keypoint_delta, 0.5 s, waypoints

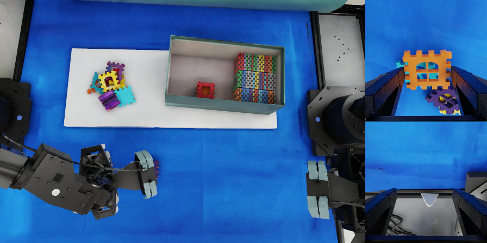R 354 530 -35, 2 100 0, 2 0 100, 58. L -157 619 -13, -11 98 14, 22 16 -96, 47. Camera 655, 6 98 20, 100 -6 0

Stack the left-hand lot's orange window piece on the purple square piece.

R500500500500500504499500495 L504489496505499503508505490
